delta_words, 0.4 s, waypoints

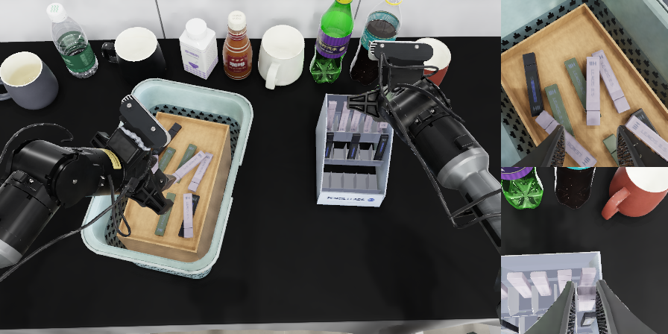R 234 670 416, 14 81 57, 99 -10 -10, 13. L -127 657 283, 35 86 37, 70 2 -71, 36. Camera 856, 1 91 41, 100 -1 0

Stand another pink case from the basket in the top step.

R right 1 up 5 away 2 tipaway 1 close 5 L down 6 near 1 tipnear 1 open 1
